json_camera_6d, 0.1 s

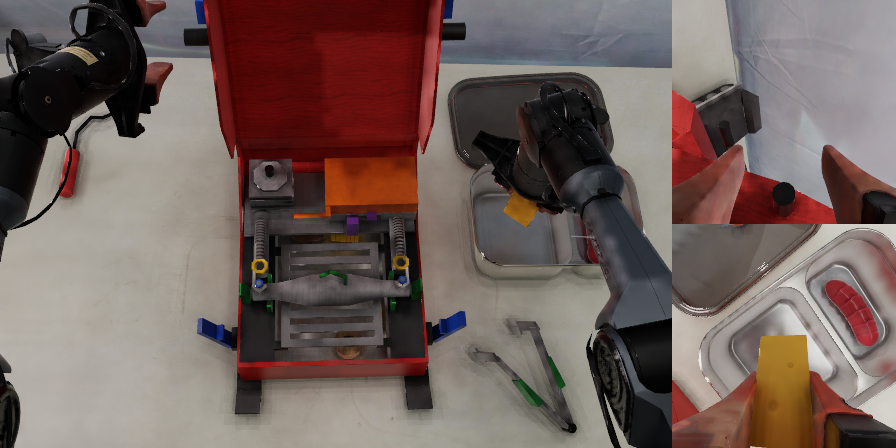R 239 -37 990, 12 27 96, 81 53 -25, 33. L -190 -194 850, 32 -47 82, -3 -87 -49, 57. Camera 985, 0 -44 -90
{"right": {"position": [0.239, -0.037, 0.990], "rotation": [0.576, -0.804, 0.150, 0.808, 0.532, -0.252], "gripper": 0.033}, "left": {"position": [-0.190, -0.194, 0.850], "rotation": [-0.946, -0.132, 0.297, -0.031, -0.873, -0.487], "gripper": 0.057}}

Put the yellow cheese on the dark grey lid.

{"right": {"position": [0.239, -0.037, 0.990], "rotation": [0.576, -0.804, 0.150, 0.808, 0.532, -0.253], "gripper": 0.027}, "left": {"position": [-0.194, -0.192, 0.842], "rotation": [-0.947, -0.141, 0.289, -0.019, -0.873, -0.488], "gripper": 0.058}}
